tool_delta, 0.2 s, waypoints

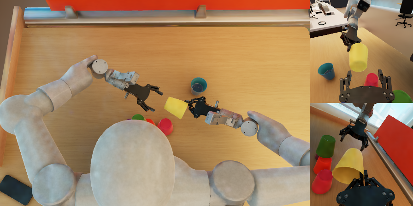R 134 1038 320, -88 21 42, 27 -51 82, 3. L 5 1035 327, 86 30 -41, -42 0 -91, 70. Camera 1257, 0 96 29, 100 0 0

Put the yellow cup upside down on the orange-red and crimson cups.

R497492503496509502497 L500497504500502500501
